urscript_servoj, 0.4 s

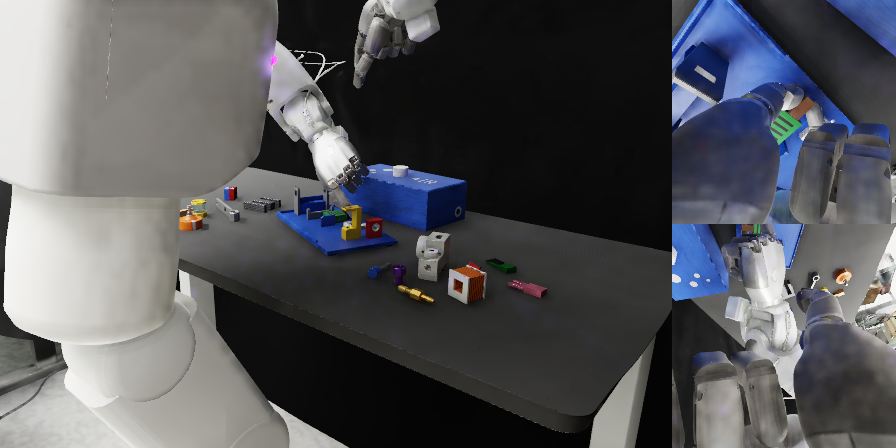R joints 131 -46 -43 113 -82 2 -1, 420 -55 295, 1 22 -98, -82 -55 -13, 62, tips -50 -63 199, -47 -137 199, -19 -80 96, 0 -82 92, 20 -87 81. L joints 93 -3 -65 52 -146 -53 1, 451 3 24, 35 -21 -91, -37 -93 7, 9, tips -38 91 190, -37 107 192, -17 78 100, 1 80 93, 21 82 84. Camera -416 -699 347, 73 62 -30, 65 -76 0
servoj([2.2815, -0.8095, -0.7455, 1.9706, -1.4382, 0.0366, -0.0249]) # right
rq_move(86) # right
set_thumb([-0.050, -0.063, 0.199]) # right
set_index([-0.047, -0.137, 0.199]) # right
set_middle([-0.019, -0.080, 0.096]) # right
set_ring([0.000, -0.082, 0.092]) # right
set_little([0.020, -0.087, 0.081]) # right
servoj([1.6290, -0.0459, -1.1318, 0.9161, -2.5557, -0.9169, 0.0225]) # left
rq_move(231) # left
set_thumb([-0.038, 0.091, 0.190]) # left
set_index([-0.037, 0.107, 0.192]) # left
set_middle([-0.017, 0.078, 0.100]) # left
set_ring([0.001, 0.080, 0.093]) # left
set_little([0.021, 0.082, 0.084]) # left

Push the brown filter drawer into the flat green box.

rq_move(81) # right
servoj([1.6353, -0.0406, -1.1637, 0.9222, -2.5566, -0.9416, -0.0121]) # left
rq_move(255) # left
set_thumb([-0.038, 0.091, 0.191]) # left
